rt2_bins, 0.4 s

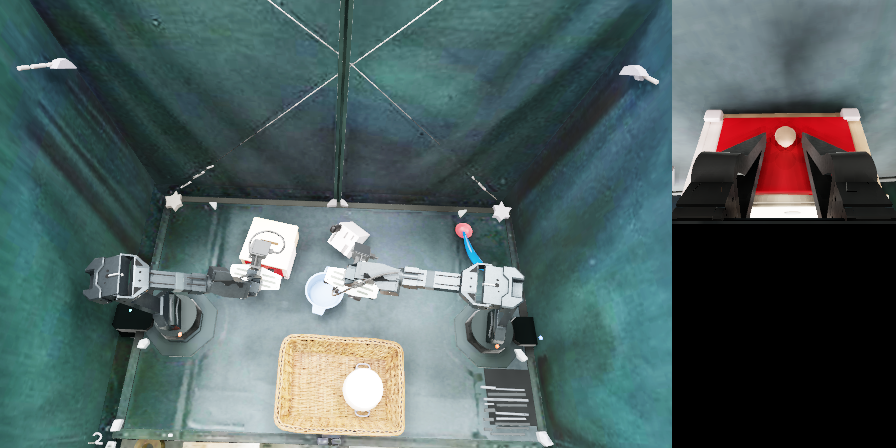R 81 -27 91, 5 17 -98, 24 95 18, 30. L 148 224 45, 52 -10 -85, 20 98 1, 30. Camera -281 14 1317, 43 -1 -90, 4 -100 2

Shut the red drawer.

0 129 133 102 128 128 128 118 128 128 128 128 129 128 115
